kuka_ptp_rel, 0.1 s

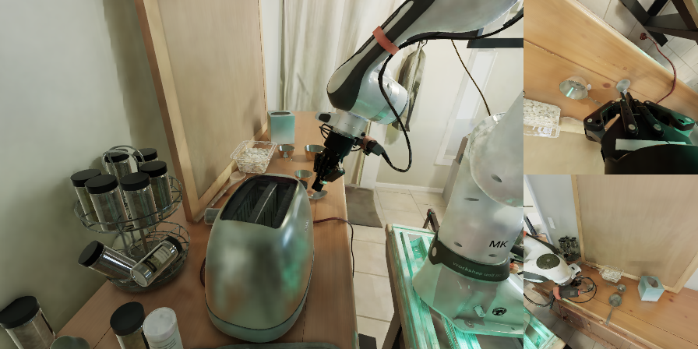R joints -17 -20 -23 -166 30 152 -98, 321 -183 44, 32 21 -93, -55 83 0, 9. Camera 271 510 419, 27 -85 -44, -95 -30 -2

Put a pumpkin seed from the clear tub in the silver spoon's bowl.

PTP_REL {A1 0.02, A2 0.02, A3 0.04, A4 -0.06, A5 0.08, A6 0.06, A7 -0.03}
GRIP(0.4)
